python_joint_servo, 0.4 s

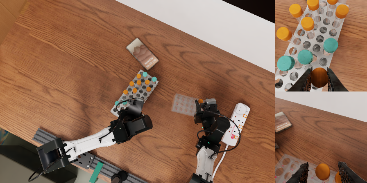R joints -2 101 50 21 -33 -16, 460 -177 138, 74 51 -43, 55 -83 -3, 37. L joints -45 85 57 -36 -30 -46, 303 76 147, 62 13 -77, 17 -99 -2, 20. Camera 159 -11 1470, 16 8 -98, 44 -90 0
right.servo_j([-0.043, 1.768, 0.874, 0.358, -0.580, -0.281])
right.gripper.move(0.037)
left.servo_j([-0.789, 1.487, 0.997, -0.632, -0.530, -0.803])
left.gripper.move(0.020)

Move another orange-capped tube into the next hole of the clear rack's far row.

right.servo_j([-0.036, 1.548, 0.957, 0.095, -0.633, -0.305])
right.gripper.move(0.038)
left.servo_j([-0.782, 1.432, 1.295, -0.920, -0.524, -0.791])
left.gripper.move(0.015)
